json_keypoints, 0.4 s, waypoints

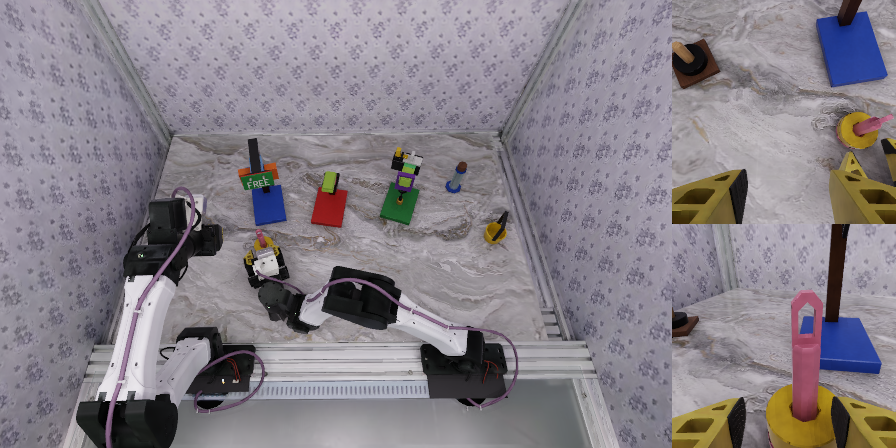R 275 207 55, 93 35 -3, 35 -93 -2, 44. L 249 311 199, 64 2 -77, 2 -100 0, 43. Camera -169 -1 957, 50 0 -86, 0 -100 -1
{"right": {"points": [163.3, 164.1, 58.8, 264.1, 236.4, 55.9, 286.7, 176.9, 54.5]}, "left": {"points": [172.1, 308.8, 291.4, 249.8, 279.6, 199.2, 248.3, 342.4, 199.5]}}

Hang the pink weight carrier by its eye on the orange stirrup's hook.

{"right": {"points": [168.1, 164.3, 55.0, 272.7, 230.9, 50.5, 292.0, 170.6, 50.2]}, "left": {"points": [171.6, 307.9, 290.7, 249.8, 279.8, 198.7, 247.9, 342.1, 199.2]}}
